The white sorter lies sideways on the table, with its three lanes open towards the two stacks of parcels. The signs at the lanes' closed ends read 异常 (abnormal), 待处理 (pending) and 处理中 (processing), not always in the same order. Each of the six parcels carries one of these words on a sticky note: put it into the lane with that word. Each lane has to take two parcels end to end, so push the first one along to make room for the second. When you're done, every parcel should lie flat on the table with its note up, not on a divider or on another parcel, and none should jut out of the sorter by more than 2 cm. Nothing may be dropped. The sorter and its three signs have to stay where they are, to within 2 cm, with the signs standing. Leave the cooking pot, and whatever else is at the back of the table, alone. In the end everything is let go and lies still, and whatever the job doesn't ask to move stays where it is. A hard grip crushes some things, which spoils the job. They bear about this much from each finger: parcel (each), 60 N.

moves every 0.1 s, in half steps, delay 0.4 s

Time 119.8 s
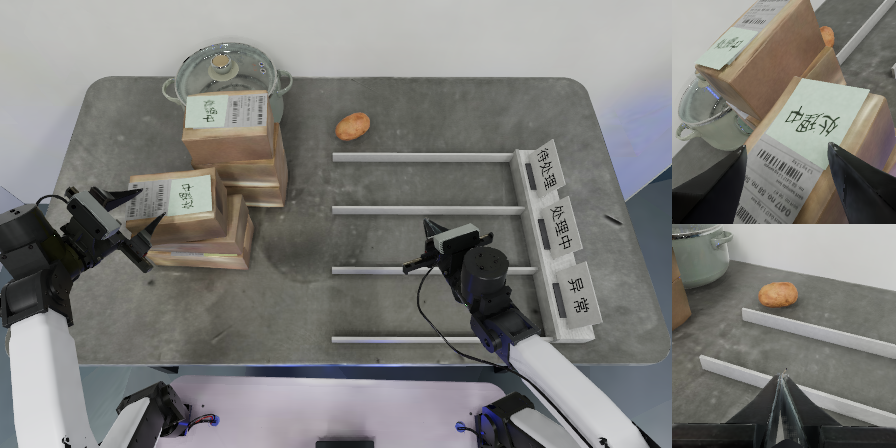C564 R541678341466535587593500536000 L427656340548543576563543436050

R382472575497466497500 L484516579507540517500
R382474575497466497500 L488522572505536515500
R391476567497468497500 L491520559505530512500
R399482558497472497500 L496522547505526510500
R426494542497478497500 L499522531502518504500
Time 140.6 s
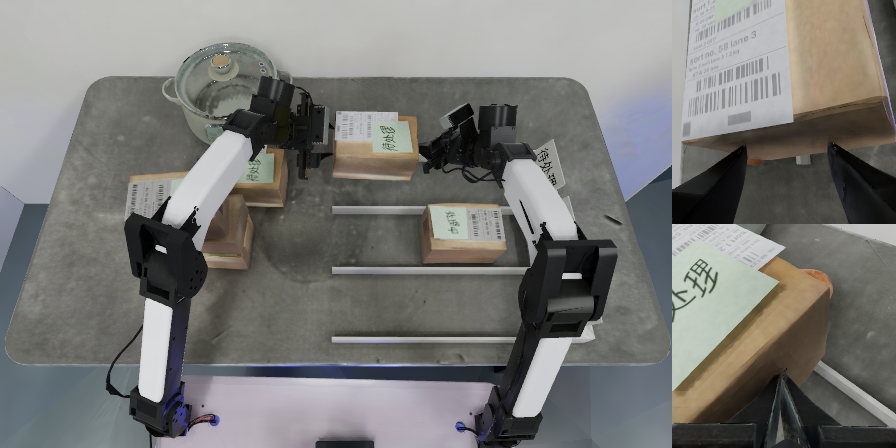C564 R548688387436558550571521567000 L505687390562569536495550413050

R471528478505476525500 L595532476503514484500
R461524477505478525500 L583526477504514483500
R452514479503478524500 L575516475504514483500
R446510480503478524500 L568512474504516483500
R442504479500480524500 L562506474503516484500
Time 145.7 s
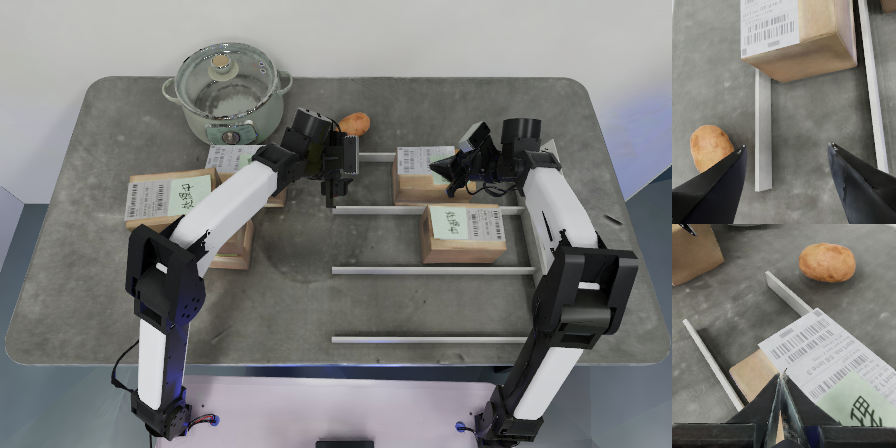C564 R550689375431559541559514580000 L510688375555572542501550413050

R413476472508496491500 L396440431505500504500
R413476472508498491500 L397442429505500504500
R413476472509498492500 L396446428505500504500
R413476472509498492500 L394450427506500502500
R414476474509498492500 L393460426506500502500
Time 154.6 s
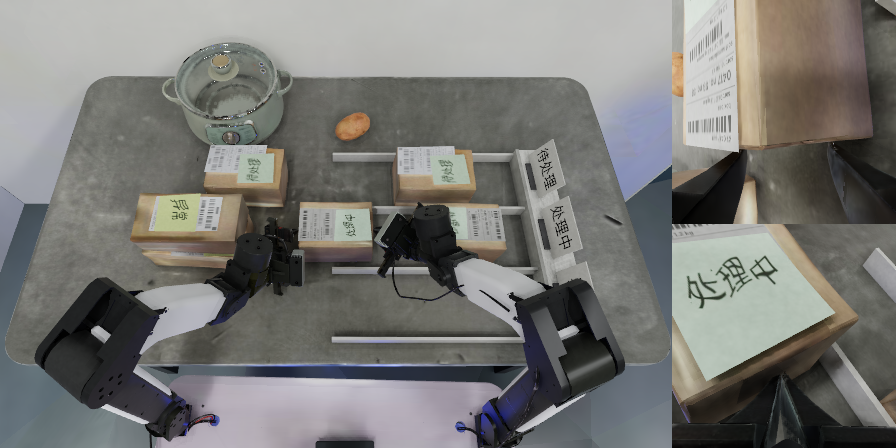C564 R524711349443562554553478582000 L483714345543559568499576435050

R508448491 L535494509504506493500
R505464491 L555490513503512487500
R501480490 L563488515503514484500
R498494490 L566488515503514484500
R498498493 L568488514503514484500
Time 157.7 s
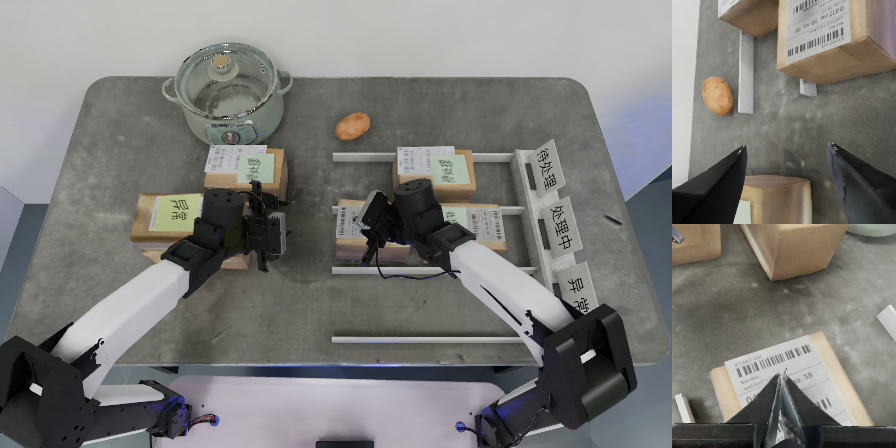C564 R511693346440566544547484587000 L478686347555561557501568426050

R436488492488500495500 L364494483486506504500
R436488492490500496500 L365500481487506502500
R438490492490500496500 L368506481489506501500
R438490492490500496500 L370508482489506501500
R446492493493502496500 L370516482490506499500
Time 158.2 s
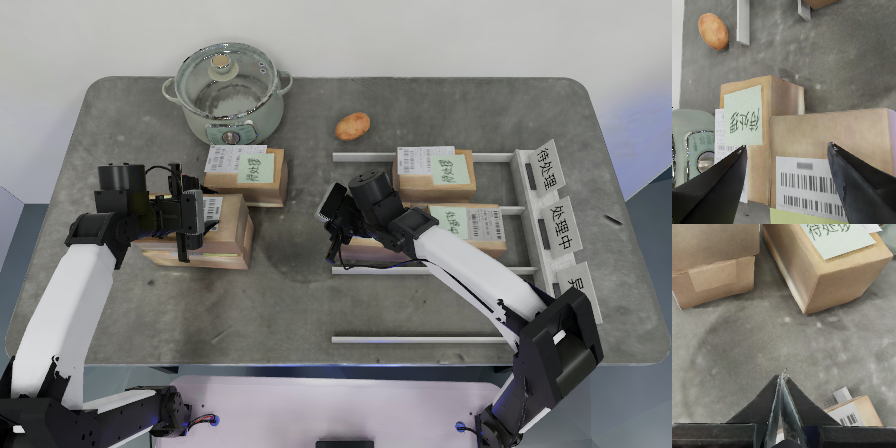C564 R494689344440571537544491590000 L445677346550571551501558418050

R451494492493502496500 L373522482493508499500
R461494496493502496500 L387536481494508498500
R467496498494502498500 L401546483495508496500
R477500499 L431540485495506496500
R483500498 L455530488495506496500
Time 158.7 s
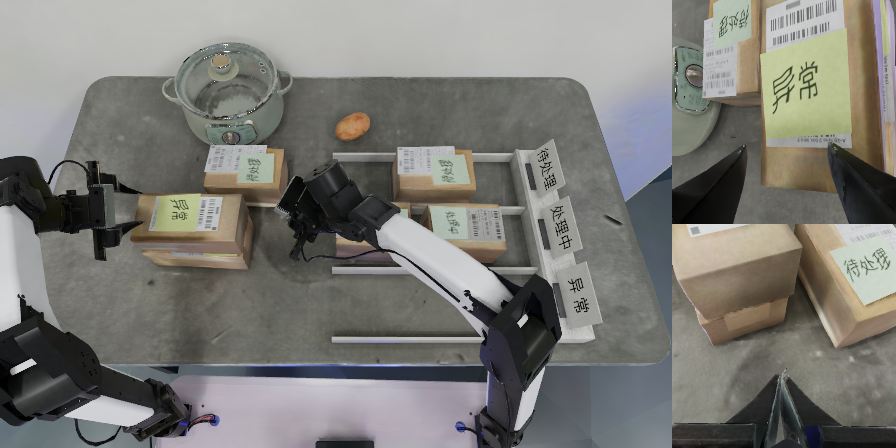C564 R479686342440574530541497591000 L409679346548575546501552414050

R492500501 L484512488498504496500
R495500503 L499504489
R497502503 L506498490
R497502503 L506500490
R497502503 L506500490
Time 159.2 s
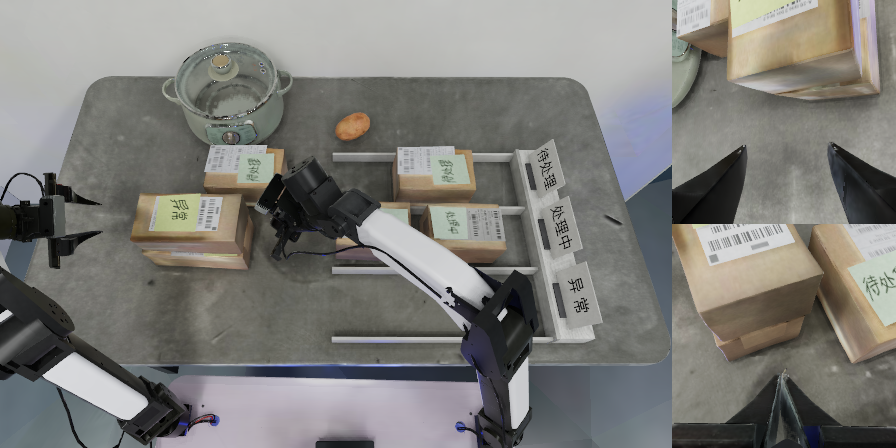C564 R473685341441576527541499591000 L389687345550575543499550413050

R497502503 L506500490
L507500492
L504500495
hold
hold
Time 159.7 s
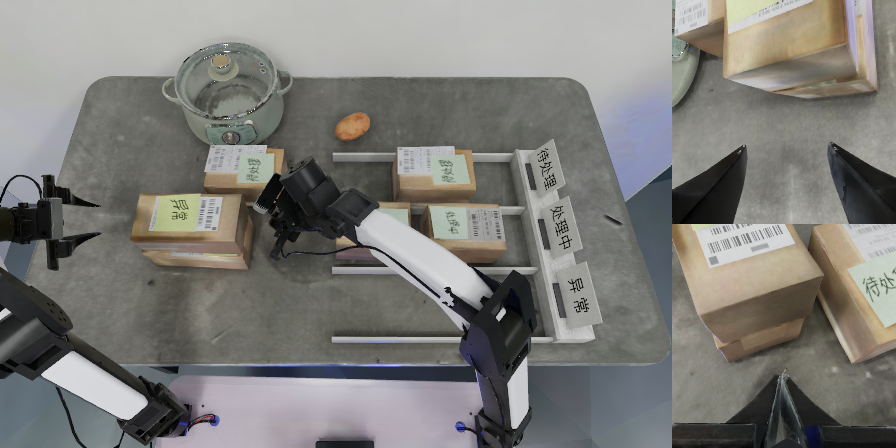C564 R472685341441576528542499591000 L389688344551575543499550413050

hold
R490510505 L510510506
R479522509 L518520513
R463534513 L530532526
R454540516 L538540533500500500500
R452538516 L542538531
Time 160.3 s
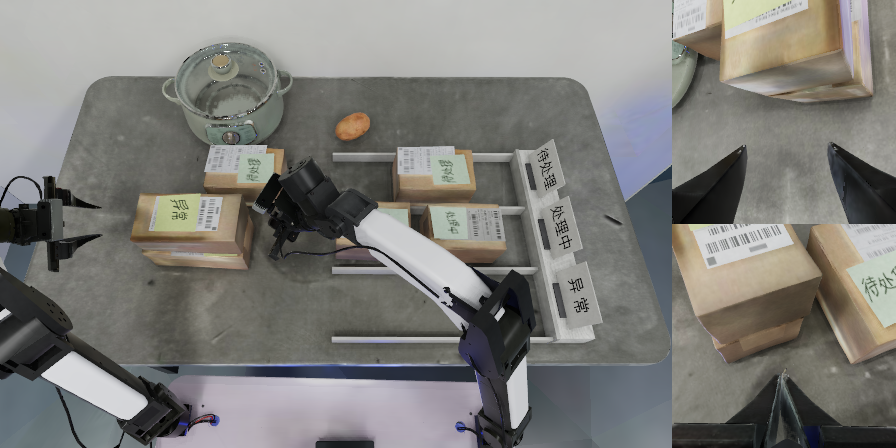C564 R472685342441576528542499591000 L390688343552575542500549413050

R453532515500502500500 L537532527
R460520510 L530522521
R468514507 L524514515
R470500495499496504500 L528502508501500496500
R466492484499492510500 L536494505501504490500
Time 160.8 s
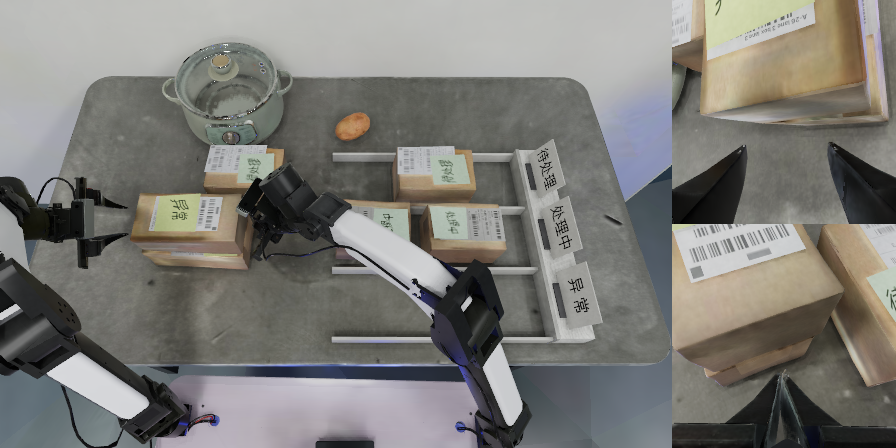C564 R462694345442576528542499591000 L399696348553574540498549413050

R464484477500490513500 L540488503500504484500
R457478473500486516500 L547482501501506480500
R458462475500486516500 L544468501501506480500
R457446476501486517500 L544452501503506481500
R458434475501486517500 L544440501503506481500
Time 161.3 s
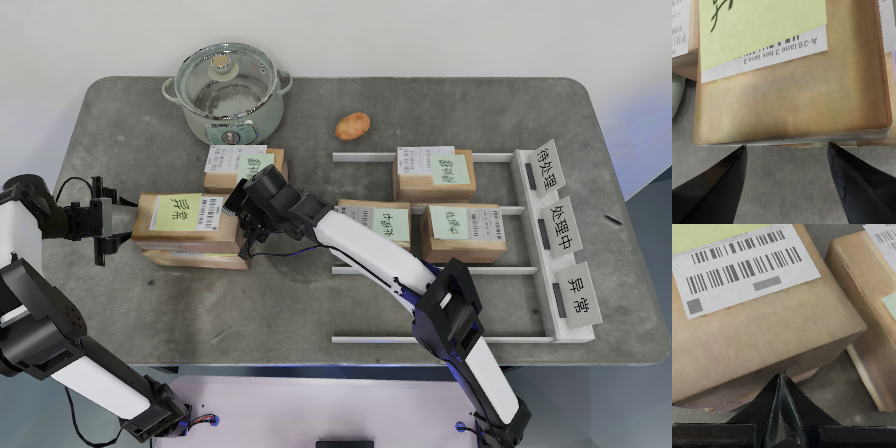C564 R457696346441576528542499591000 L404698350553574541499549413050

R460432473500486516500 L545436500501506480500
R461450472500486516500 L547456498500506479500
R461470472498486514500 L546474495500506479500
R460480473498486514500 L545484497500506479500
R460480473500486516500 L547484498500506479500
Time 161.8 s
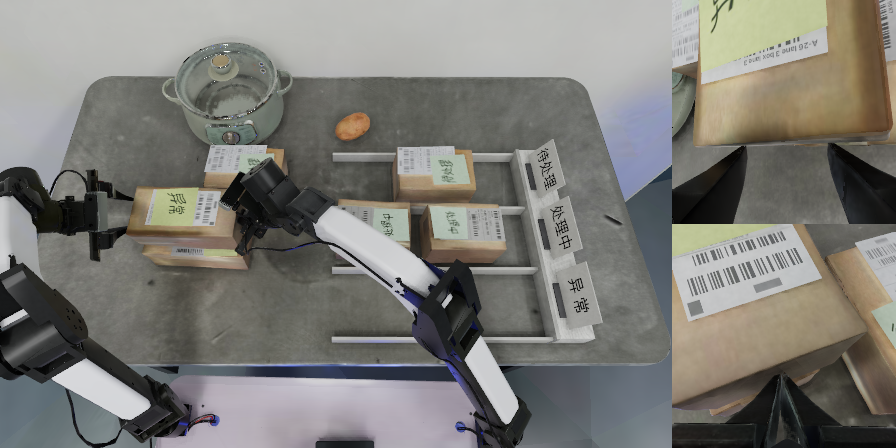C564 R456690346441575529543499590000 L403692351553574542498551414050

R460478473500486516500 L544482498500506479500
R458478475500486516500 L544482498500506479500
R458476475500486516500 L545482500500506479500
R458478475500486516500 L545484500500506479500
R458478475500486516500 L544484498501506480500
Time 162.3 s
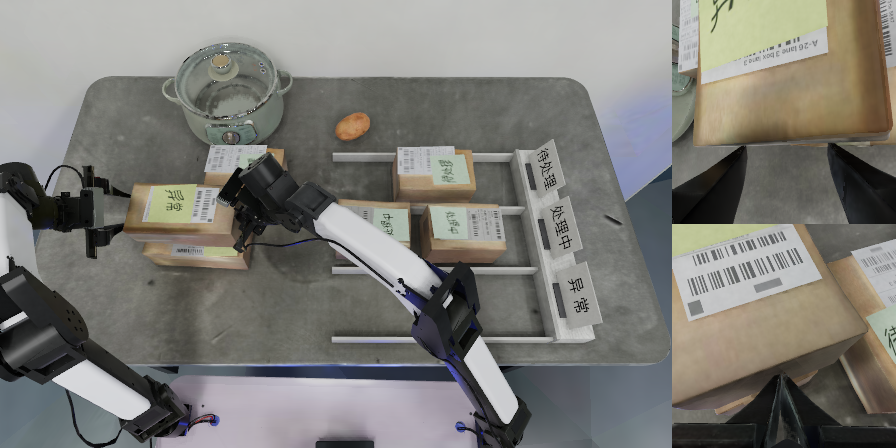C564 R456688346441576528542499591000 L404690350553574542498550414050

R458478475500486516500 L544484498501506480500
R474476469500486516500 L565482492501506480500
R486474464501486517500 L583480487503506479500
R518466458501486520500 L613474476501506477500
R539458455503484521500 L634470468501506477500
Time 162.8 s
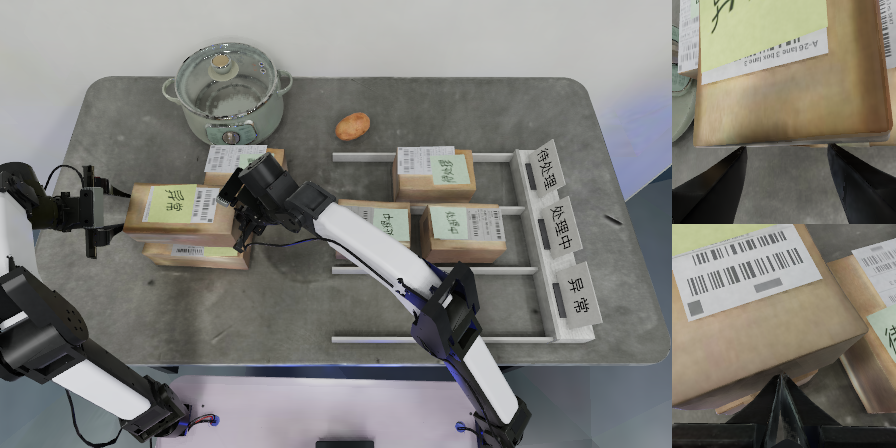C564 R456688346441576528542499591000 L404690350553574542498550413050

R559452448503484521500 L652468459501508477500
R564452442503482524500 L658470455500508479500
R568454440503480524500 L661472452498508477500
R565452443505480525500 L658472449497510479500
R565454443505480525500 L658472449499510480500
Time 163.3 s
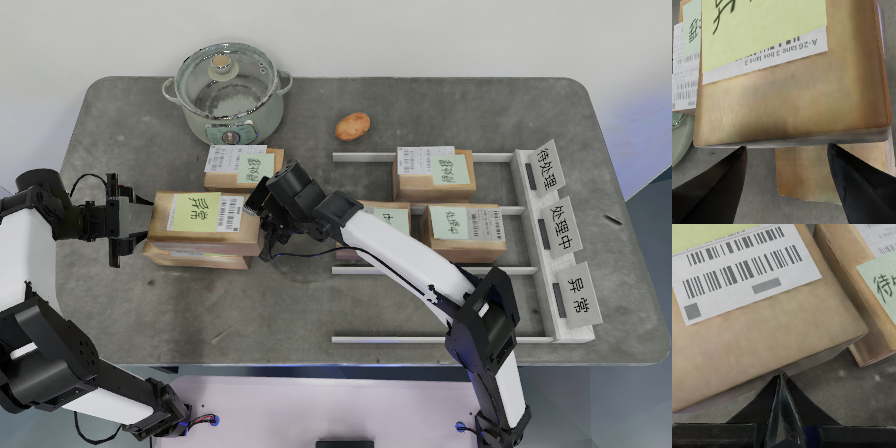C564 R471688341444578528544499590000 L418689345553574542497551414050

R568456443505478525500 L656472448499510480500
R570458444503478524500 L656474448499510480500
R571460442503478524500 L658476446499512480500
R571464442503478524500 L658476446499510480500
R572470441502478525500 L656476448499510480500
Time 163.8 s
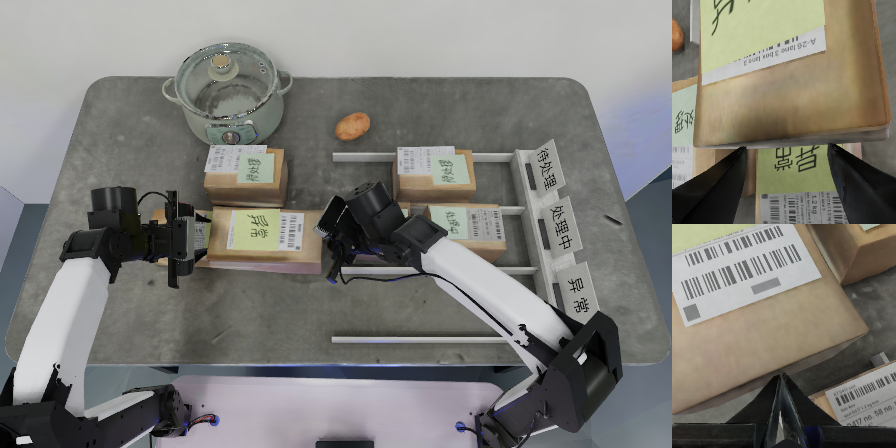C564 R501686330444578529544499590000 L448686334553574542497551414050

R574474442502478525500 L658480449500510479500
R575480444502478525500 L660482453500510479500
R576490446505480525500 L661488457500508479500
R576498449505482525500 L662488460503508479500
R572506459505484525500 L658492470504508477500
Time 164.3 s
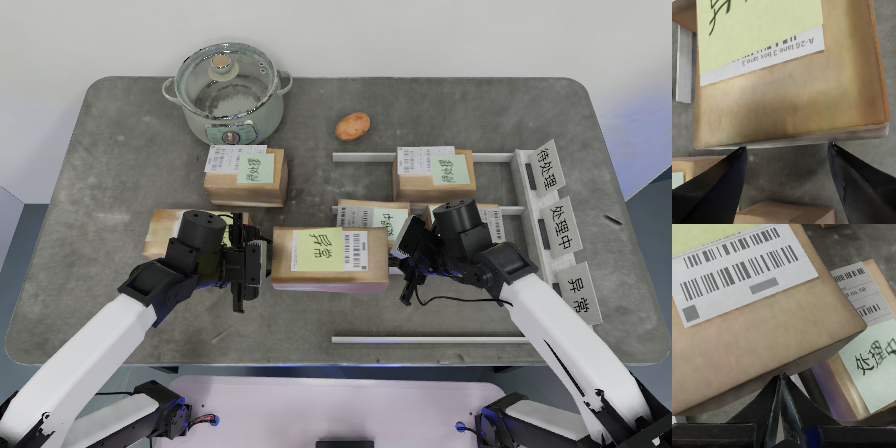C564 R530684321443577529544499590000 L477686323552574542497550413050

R570510465506486526500 L657496477503508476500
R563522473507488525500 L652502483503506476500
R558530479506490524500 L648508485505506476500
R537536485506490524500 L625514490505506476500
R519538490507492522500 L609516494504506474500
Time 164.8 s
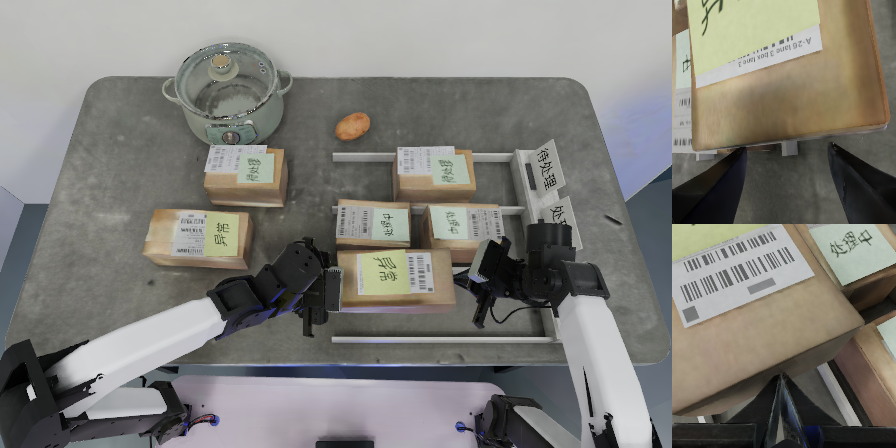C564 R559690313443577528545501589000 L506694315551576539497548412050

R501534496509494523500 L589510495504508474500
R490530499509496521500 L579504494504508474500
R480522499507498522500 L569498494504508474500
R473516498506500521500 L560496491504508474500
R469510497503500521500 L555490489503510476500
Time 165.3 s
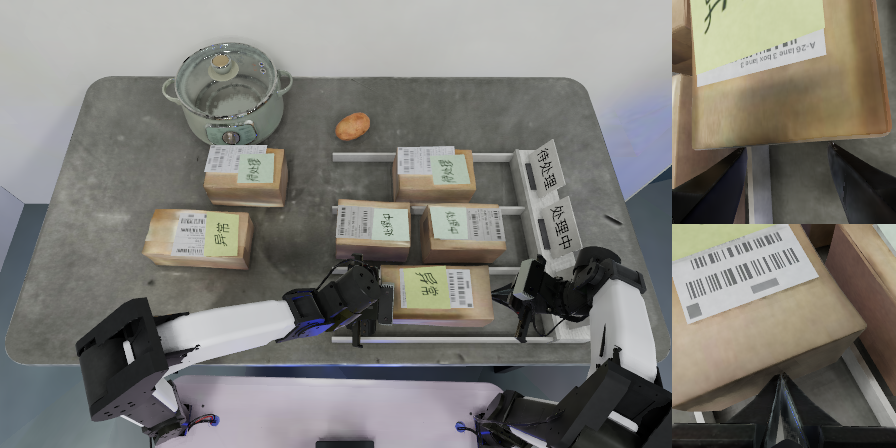C564 R578704310441577526543503590000 L525708314551576540497548412050

R467504495503500521500 L552486489501510477500
R467492495503500521500 L550476488501510477500
R466486494501500520500 L550470488501510477500
R466486494501498520500 L549470487501510477500
R466486494501498520500 L549470487501510477500
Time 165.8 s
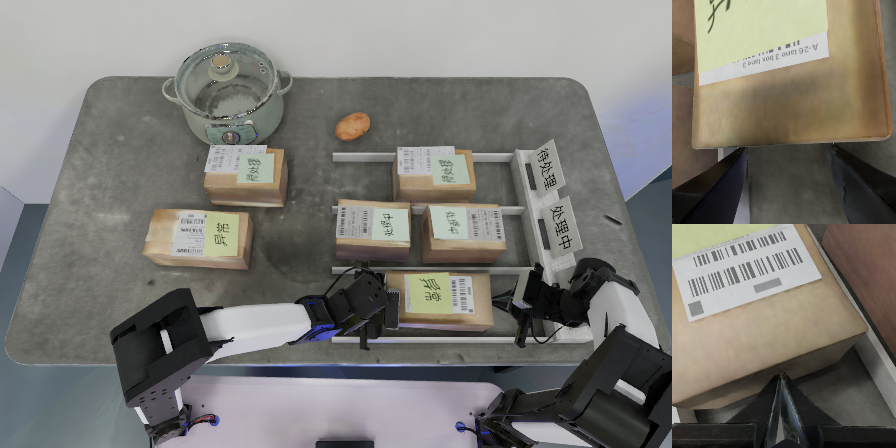C564 R581714310441576526542501591000 L528716314551576541498549413050

R467484492501498520500 L549470487501510477500
R467484492501500520500 L550470485501510477500
R467484492500500518500 L550470485500510479500
R466484494500500518500 L550470485500510479500
R477486496502500513500 L532482491500506487500
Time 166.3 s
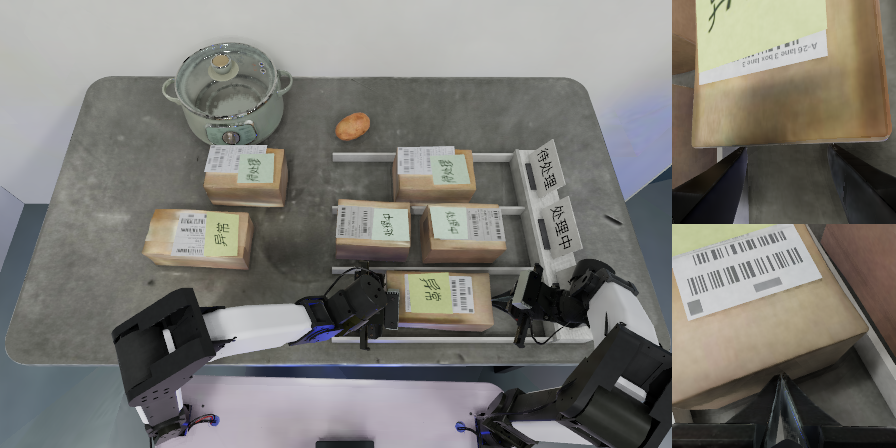C564 R581714310441576527542500591000 L528717314551575541498549413050

R489486498502500507500 L511494496501502496500
R501482498502500504500 L504498498501500498500
R514480496500500503500 L499502502502498501500
R514466493
R508454491 L505498504
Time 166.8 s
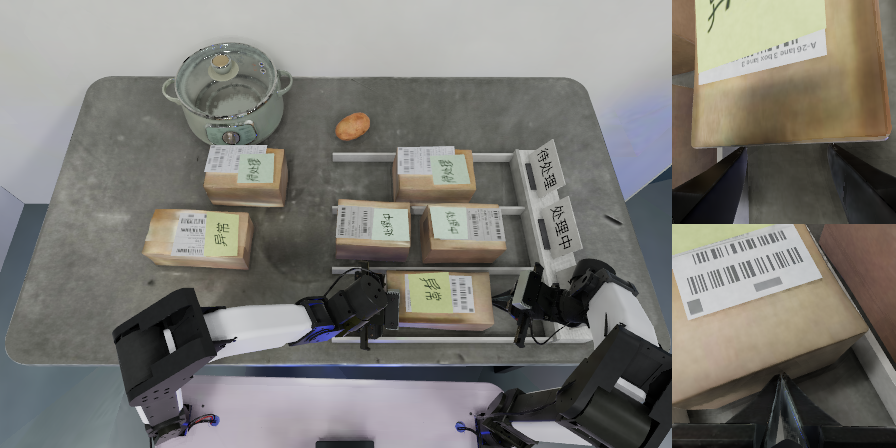C564 R581714311441576528542499591000 L528717315551575542498549413050

R502446491 L521492503
R499446489 L537490503502500494500
R495460488 L544488504502500494500
R492474488 L546490505502498494500
R492486491 L531490503502498494500
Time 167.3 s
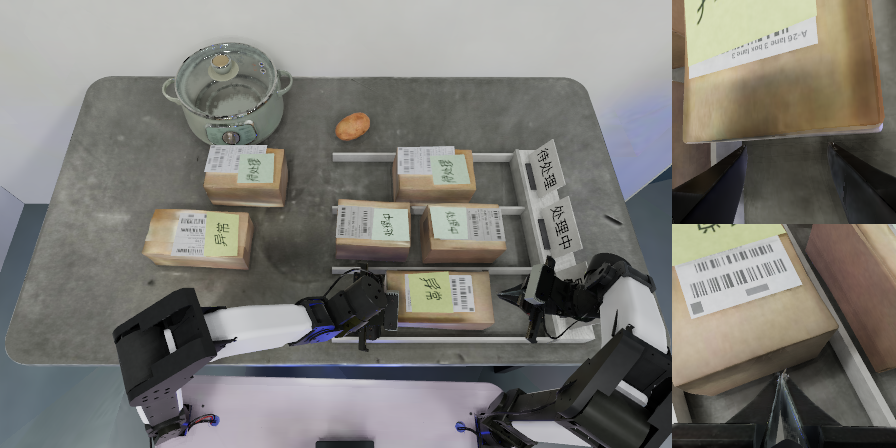C564 R585707312442576529541497591000 L528718314549577541497549413050

R494492492 L516492503502498494500
R494494492 L509492505502496494500
R494496492 L509492505502496494500
R494496492 L509492505
R494496492 L509492505
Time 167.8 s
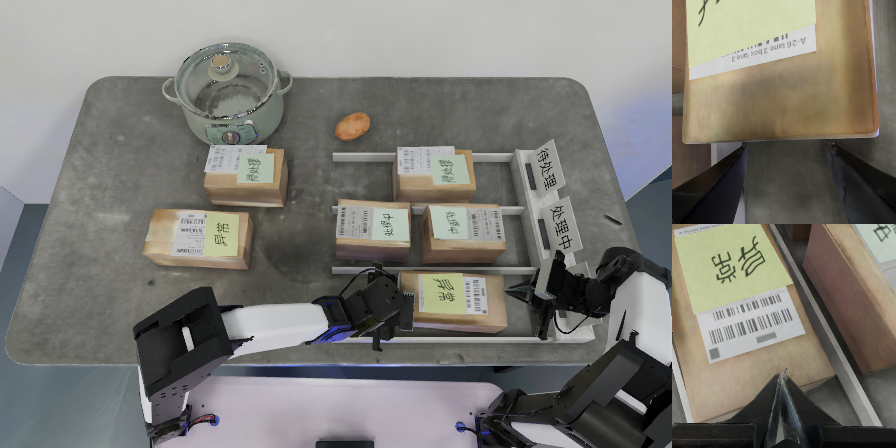C564 R585701312441576528541498591000 L534718314550577541496549413050

R494498495 L509494505
R495498496 L505494504
R496498499 L503496503
L503496503
hold
